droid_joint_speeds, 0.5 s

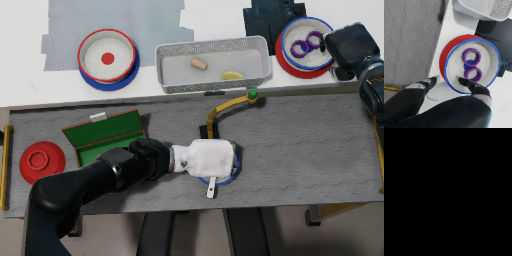R joints -48 -38 24 23 -50 -5 36, 580 -278 89, 17 7 -98, 93 33 19, 34, tips -3 89 169, -4 146 178, -13 98 123, -34 102 116, -48 104 110. L joints -61 16 -101 38 68 -9 40, 411 -46 -70, 44 -13 -89, -28 -96 0, 37, tips 2 118 134, 1 181 138, 10 127 91, 27 127 89, 49 130 87. Camera 172 20 1004, 28 -1 -96, -4 -100 0

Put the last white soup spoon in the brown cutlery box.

[0.00, 0.00, 0.00, 0.00, 0.00, 0.00, 0.00, 0.67, 0.000, 0.000, 0.000, 0.000, 0.000, 0.000, 0.000, 0.000, 0.000, 0.000, 0.000, 0.000, 0.000, 0.000, 0.000, 0.04, 0.06, -0.01, -0.21, -0.02, 0.10, -0.21, 0.44, 0.000, 0.000, 0.000, 0.000, 0.000, 0.000, 0.000, 0.000, 0.000, 0.000, 0.000, 0.000, 0.000, 0.000, 0.000]
